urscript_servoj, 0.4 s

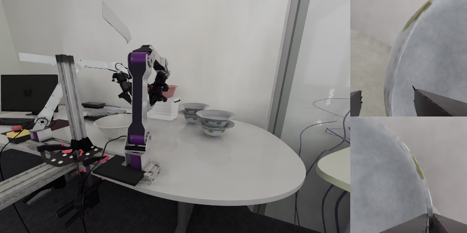R joints 11 100 88 -64 -25 31, 347 -148 194, 11 46 -88, -24 -85 -47, 4. L joints -30 122 119 -72 25 -32, 364 -7 195, -1 -49 -87, -1 -87 49, 35. Camera -372 -583 348, 90 36 -27, 37 -93 0
servoj([0.1886, 1.7441, 1.5412, -1.1188, -0.4409, 0.5332]) # right
rq_move(243) # right
servoj([-0.5268, 2.1364, 2.0703, -1.2540, 0.4450, -0.5573]) # left
rq_move(155) # left

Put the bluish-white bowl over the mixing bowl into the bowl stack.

rq_move(255) # right
servoj([-0.5357, 2.1459, 2.0594, -1.2334, 0.4425, -0.5654]) # left
rq_move(255) # left
